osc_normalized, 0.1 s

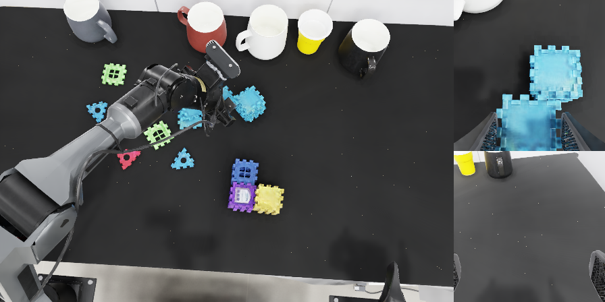R 97 -330 201, 89 -12 -44, -15 -99 -2, 100. L 426 6 71, 34 -38 -86, -74 -68 1, 49. Camera 98 -28 798, 28 2 -96, 8 -100 0

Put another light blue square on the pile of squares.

[0.000, 0.000, 0.000, 0.000, 0.000, 0.000, -1.00, 0.002, 0.000, 0.002, 0.000, 0.000, 0.000, 0.22]
